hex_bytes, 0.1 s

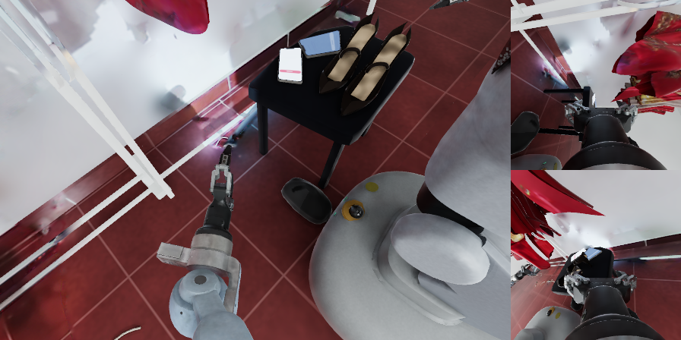R 500 497 807, -86 50 8, 37 50 78, 104. L -78 520 312, 11 12 99, 6 -99 11, 104. Camera 1040, -4 88 48, 100 4 0

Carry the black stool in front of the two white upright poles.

7ED81A81381080282F0007E07DA8407FD7F97DC000
